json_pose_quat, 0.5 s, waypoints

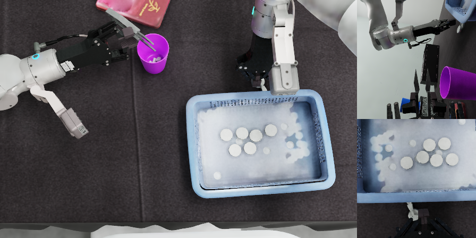R 417 -167 42, -39 -2 -92, -7 100 1, 0. L 475 86 122, 35 -93 7, -13 -12 -98, 26. Camera 132 8 846, 25 -2 -97, 0 -100 2
{"right": {"position": [0.417, -0.167, 0.042], "rotation": [0.202, 0.034, -0.979, 0.004], "gripper": 0.000}, "left": {"position": [0.475, 0.086, 0.122], "rotation": [0.071, -0.176, 0.660, -0.727], "gripper": 0.026}}

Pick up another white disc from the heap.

{"right": {"position": [0.435, -0.168, 0.051], "rotation": [0.074, 0.284, -0.956, 0.005], "gripper": 0.033}, "left": {"gripper": 0.025}}
